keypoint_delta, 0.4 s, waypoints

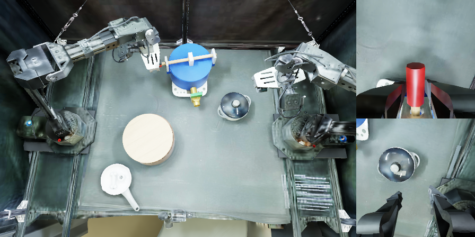R 295 704 324, -3 100 1, 98 3 17, 41. L -93 782 458, 0 100 0, -20 -1 98, 22. Camera 924, 0 96 29, 100 0 0

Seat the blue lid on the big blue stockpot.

R492510503505501494514498495 L515500500506500477497500519
